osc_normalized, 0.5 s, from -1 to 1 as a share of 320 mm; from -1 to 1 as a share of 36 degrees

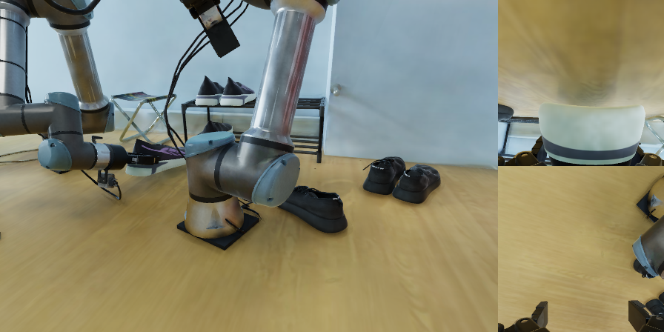R -214 -621 420, 31 -38 -87, 78 62 0, 88. L 80 -28 83, 93 12 -34, -14 99 -4, 86. Camera -482 -831 426, 76 53 -38, 57 -82 -1

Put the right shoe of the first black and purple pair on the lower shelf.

[0.000, 0.000, 0.000, 0.000, 0.000, 0.000, -1.00, 0.010, -0.049, 0.050, -0.037, -0.035, -0.283, -0.05]
